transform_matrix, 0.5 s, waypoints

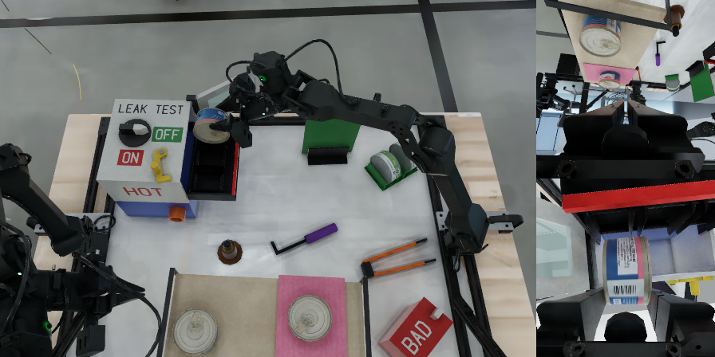R 238 130 231, -1 91 -40, -99 4 11, 42. L -174 230 327, 9 -74 -67, 99 14 -3, 0. Camera -304 9 1034, 43 0 -90, -1 -100 -1
right matrix: -0.114 -0.993 -0.008 0.238 -0.402 0.039 0.915 0.130 -0.909 0.108 -0.403 0.231; gripper: 0.042
left matrix: -0.121 0.989 0.086 -0.174 0.660 0.145 -0.738 0.230 -0.742 -0.032 -0.670 0.327; gripper: 0.000

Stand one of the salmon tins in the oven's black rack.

right matrix: -0.064 -0.998 0.013 0.248 -0.420 0.038 0.907 0.130 -0.905 0.052 -0.422 0.228; gripper: 0.000
left matrix: -0.121 0.989 0.087 -0.174 0.659 0.146 -0.738 0.230 -0.742 -0.032 -0.669 0.327
